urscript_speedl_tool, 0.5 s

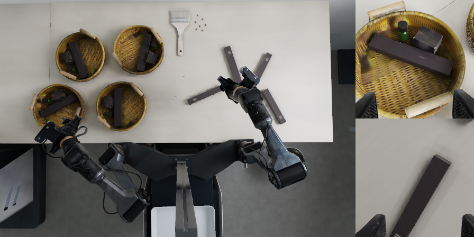R 202 964 164, -12 94 31, 75 29 -60, 52. L -459 886 10, -57 68 46, 62 -1 79, 51. Camera 1146, -1 100 4, 100 1 0

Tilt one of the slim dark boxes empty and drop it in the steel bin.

speedl(in_tool([0.000, -0.023, 0.048, -0.25, -0.07, 0.45]), a=5) # right
rq_move(126) # right
speedl(in_tool([0.011, -0.071, -0.007, 0.25, -0.16, -0.20]), a=5) # left
rq_move(155) # left
